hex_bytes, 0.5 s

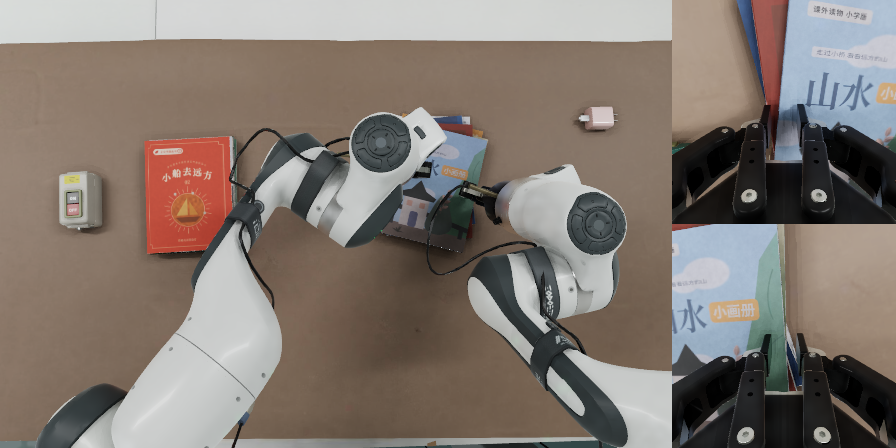R 274 814 145, -7 96 28, 94 16 -31, 26. L 115 816 194, 18 97 13, 98 -16 -15, 26. Camera 861, 0 99 11, 100 0 0

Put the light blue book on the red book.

7DE79D84C82480E808B3B7E686783F7E67FD80FB3A
